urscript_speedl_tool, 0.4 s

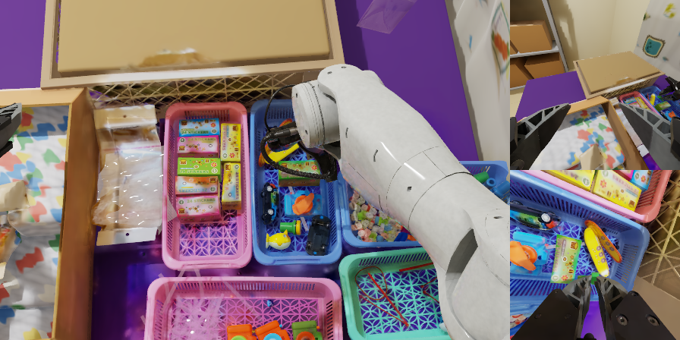R 93 899 451, -5 95 30, -23 -30 93, 9. L -326 661 383, 24 59 77, 96 -2 -29, 79. Camera 948, 0 91 41, 100 0 0

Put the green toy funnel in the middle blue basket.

speedl(in_tool([0.001, -0.009, 0.033, 0.00, 0.00, 0.00]), a=5) # right
rq_move(176) # right
speedl(in_tool([0.000, 0.000, 0.000, 0.00, 0.00, 0.00]), a=5) # left
rq_move(0) # left
